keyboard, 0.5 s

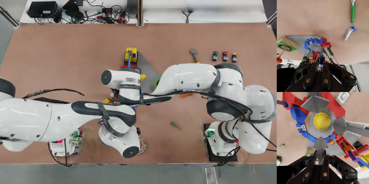R -18 904 370, 38 90 23, -55 2 84, 26. L -97 857 210, -18 71 68, -96 2 -27, 13. Camera 1058, 0 94 34, 100 0 0

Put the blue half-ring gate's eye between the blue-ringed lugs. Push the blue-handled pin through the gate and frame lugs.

R> x26 L> x13
